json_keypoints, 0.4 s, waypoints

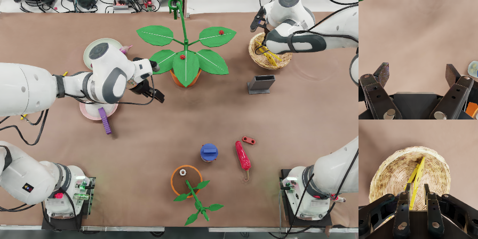R 690 -419 133, 29 -17 -94, 82 -47 34, 24. L 333 131 188, 2 -39 -92, -46 -82 34, 78. Camera -84 17 1053, 35 1 -94, 0 -100 -1
{"right": {"points": [655.1, -399.1, 246.1, 672.1, -409.0, 125.7, 708.0, -429.5, 140.4]}, "left": {"points": [331.1, 177.3, 298.9, 310.4, 90.4, 205.0, 355.9, 170.8, 171.8]}}

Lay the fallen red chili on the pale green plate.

{"right": {"points": [655.0, -399.0, 246.1, 672.2, -409.1, 125.8, 707.7, -429.3, 140.4]}, "left": {"points": [205.4, 58.7, 343.1, 210.4, -27.5, 246.5, 238.7, 61.6, 218.0]}}
